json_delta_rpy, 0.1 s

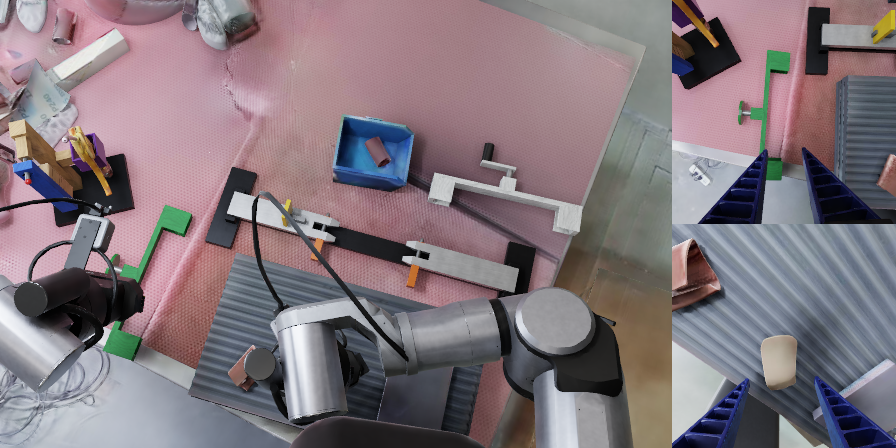R 204 41 101, 1 0 -100, 61 -79 1, 66. L 310 354 188, 44 -2 -90, -5 -100 0, 36. Camera 137 17 1105, 31 4 -95, 13 -99 0

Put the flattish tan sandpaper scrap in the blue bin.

{"right": {"position": {"x": -0.6, "y": 0.1, "z": -2.1}, "grip": 0.65}, "left": {"grip": 0.36}}
